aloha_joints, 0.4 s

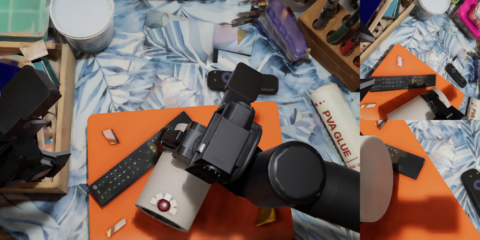R joints -27 -34 60 -124 -129 -9 -90, 297 -23 124, 6 21 -98, -49 -84 -21, 91. L joints -55 74 -50 -139 107 72 25, 309 180 250, 26 -34 -90, -80 -60 0, 52. Camera 140 1 998, 25 -1 -97, -5 -100 0
[-0.961, 1.300, -0.867, -2.423, 1.870, 1.265, 0.428, 0.49, -0.474, -0.601, 1.048, -2.172, -2.255, -0.157, -1.568, 0.85]

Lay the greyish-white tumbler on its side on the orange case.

[-0.961, 1.300, -0.867, -2.423, 1.870, 1.265, 0.428, 0.50, -0.850, -0.559, 1.498, -2.169, -2.357, -0.764, -1.571, 0.68]
